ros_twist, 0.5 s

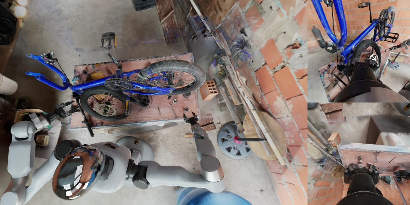R 496 -424 66, 66 33 -68, -45 89 0, 69. L 257 359 335, 80 -44 -42, -48 -88 0, 49. Camera 165 -231 1269, 27 9 -96, 30 -96 -1

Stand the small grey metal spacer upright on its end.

finished: true
